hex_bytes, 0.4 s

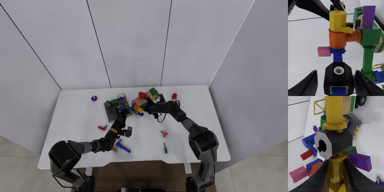R -4 883 508, -68 63 38, 41 75 -52, 16. L -113 862 459, 39 13 91, -15 99 -8, 48. Camera 1071, 0 83 56, 100 1 0

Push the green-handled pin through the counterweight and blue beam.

800800800800800800FFF8508166C67C383D7F0836
